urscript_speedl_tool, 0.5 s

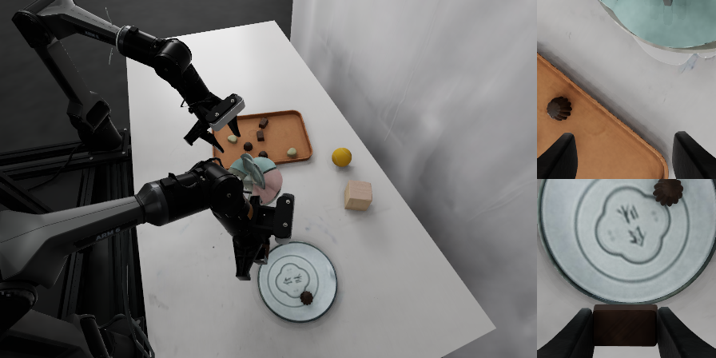R -11 551 204, 30 95 -9, -12 -6 -99, 34. L -102 523 482, 39 91 -12, -66 19 -73, 52. Camera 681, 0 82 57, 100 0 0

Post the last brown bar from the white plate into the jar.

speedl(in_tool([-0.030, -0.069, -0.083, 0.24, 0.08, -0.68]), a=5) # right
rq_move(193) # right
speedl(in_tool([-0.053, -0.108, 0.055, 0.11, -0.06, -0.60]), a=5) # left
rq_move(118) # left
